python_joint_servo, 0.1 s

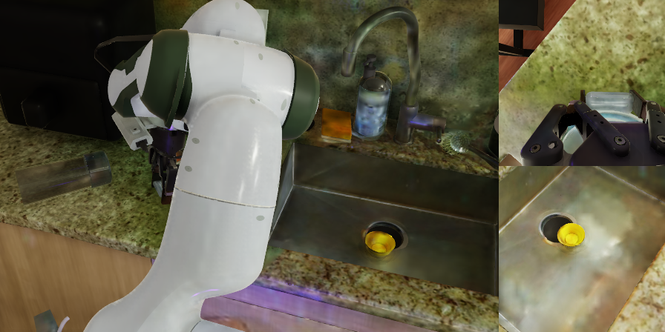R joints 50 35 31 -102 -9 126 78, 620 -96 182, -9 20 -98, 99 7 -8, 63. Camera -399 77 1032, 74 -27 -61, -34 -94 0
arm.servo_j([0.873, 0.616, 0.546, -1.781, -0.164, 2.195, 1.358])
arm.gripper.move(0.063)

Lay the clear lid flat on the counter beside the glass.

arm.servo_j([0.897, 0.675, 0.535, -1.730, -0.175, 2.206, 1.366])
arm.gripper.move(0.023)
